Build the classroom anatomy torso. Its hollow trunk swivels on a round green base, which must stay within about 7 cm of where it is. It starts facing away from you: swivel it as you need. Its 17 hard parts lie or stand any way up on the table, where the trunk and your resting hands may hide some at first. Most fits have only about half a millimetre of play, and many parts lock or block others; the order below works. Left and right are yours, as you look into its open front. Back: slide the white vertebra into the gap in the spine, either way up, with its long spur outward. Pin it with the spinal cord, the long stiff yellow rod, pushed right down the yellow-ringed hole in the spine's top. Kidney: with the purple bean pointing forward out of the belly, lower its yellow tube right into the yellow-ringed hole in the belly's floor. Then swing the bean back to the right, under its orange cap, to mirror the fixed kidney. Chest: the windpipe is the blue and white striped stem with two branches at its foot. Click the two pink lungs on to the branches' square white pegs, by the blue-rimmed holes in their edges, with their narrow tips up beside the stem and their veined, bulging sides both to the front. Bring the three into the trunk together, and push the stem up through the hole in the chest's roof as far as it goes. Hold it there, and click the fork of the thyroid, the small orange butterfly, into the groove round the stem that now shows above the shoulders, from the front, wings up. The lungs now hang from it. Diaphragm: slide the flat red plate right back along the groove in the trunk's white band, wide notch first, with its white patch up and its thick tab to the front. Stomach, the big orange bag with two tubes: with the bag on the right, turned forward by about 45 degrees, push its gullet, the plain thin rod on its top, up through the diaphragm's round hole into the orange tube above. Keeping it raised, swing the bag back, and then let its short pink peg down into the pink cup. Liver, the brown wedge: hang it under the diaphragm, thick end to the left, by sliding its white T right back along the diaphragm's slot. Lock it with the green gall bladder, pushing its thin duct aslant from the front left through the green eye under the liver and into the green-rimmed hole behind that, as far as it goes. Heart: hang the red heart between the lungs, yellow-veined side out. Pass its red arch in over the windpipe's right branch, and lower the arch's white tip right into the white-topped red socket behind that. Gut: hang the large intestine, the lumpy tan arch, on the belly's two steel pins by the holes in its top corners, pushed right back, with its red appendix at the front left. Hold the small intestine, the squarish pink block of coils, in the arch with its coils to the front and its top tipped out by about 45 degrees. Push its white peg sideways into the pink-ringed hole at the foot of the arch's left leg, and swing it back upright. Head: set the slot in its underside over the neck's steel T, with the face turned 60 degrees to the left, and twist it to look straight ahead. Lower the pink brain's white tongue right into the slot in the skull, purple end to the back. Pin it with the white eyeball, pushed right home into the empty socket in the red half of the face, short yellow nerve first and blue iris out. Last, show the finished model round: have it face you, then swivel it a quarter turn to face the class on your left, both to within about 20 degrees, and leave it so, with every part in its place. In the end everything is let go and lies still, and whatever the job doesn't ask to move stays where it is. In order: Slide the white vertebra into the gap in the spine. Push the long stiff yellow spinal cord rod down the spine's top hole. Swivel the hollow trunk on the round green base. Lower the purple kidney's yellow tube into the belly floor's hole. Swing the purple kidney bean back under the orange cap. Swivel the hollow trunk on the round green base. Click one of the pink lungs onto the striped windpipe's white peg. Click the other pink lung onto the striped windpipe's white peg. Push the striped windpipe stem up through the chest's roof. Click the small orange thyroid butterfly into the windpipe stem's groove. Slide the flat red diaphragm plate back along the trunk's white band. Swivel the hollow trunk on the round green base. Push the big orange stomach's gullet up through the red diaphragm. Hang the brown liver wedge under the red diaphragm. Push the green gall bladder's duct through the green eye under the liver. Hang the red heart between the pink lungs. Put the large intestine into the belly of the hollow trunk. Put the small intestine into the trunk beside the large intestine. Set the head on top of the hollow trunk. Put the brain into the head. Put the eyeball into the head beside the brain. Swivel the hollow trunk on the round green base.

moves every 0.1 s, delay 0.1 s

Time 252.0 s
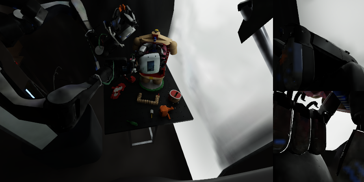C549 R518593400528439574406496533014 L483568448504466594594469485031

L515480497484507492490
L515480495485507492490
L517483494484508493490
L519485493483508495490
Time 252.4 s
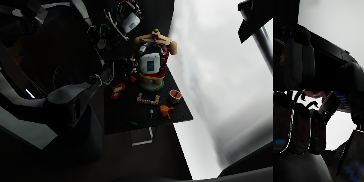C549 R518593400528439574406496533014 L488561448510487599588455485031

L521487491483508497490
L522489489483508497490
L523492487483508499490
L524495485483508501490
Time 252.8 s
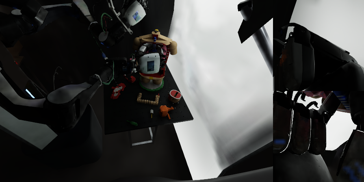C549 R518593400528439574406496533014 L496557446520510597585448488031

L524498482482508503490
L524500481483508503490
L523502478483508504490
L522503477483508506490
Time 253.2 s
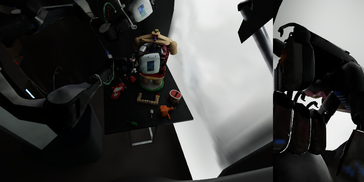C549 R518593400528439574406496533014 L505558441528534590586449492031

L520504474483508506490
L519504472484508506490
L517506469485508507490
L516506467484509507490
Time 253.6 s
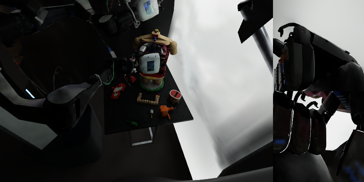C549 R518593400528439574406496533014 L513561432532556576590456495031

L513506464484509508490
L511506464485508508490
L509509462486508509490
L507512461487508510490
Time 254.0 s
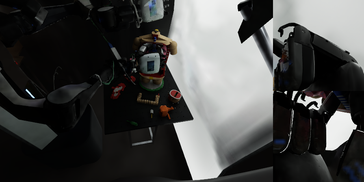C549 R518593400528439574406496533014 L517564422532573561593464494031

L503507474492506506490
L501508475493505507490
L500513471491506510490
L500511477492505507490
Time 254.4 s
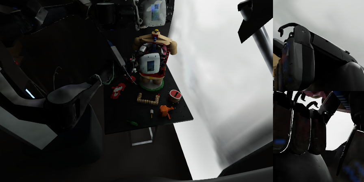C549 R518593400528439574406496533014 L519570410525585546597476491031

L499511473493506507490
L497514471493506510490
L497513475494505509490
L496511476495504507490
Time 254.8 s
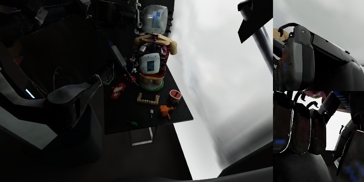C549 R518593400528439574406496533014 L518576401517592535598488486031

L495509480495504507490
L495509482496503506490
L496507484497503505490
L497506487497503504490
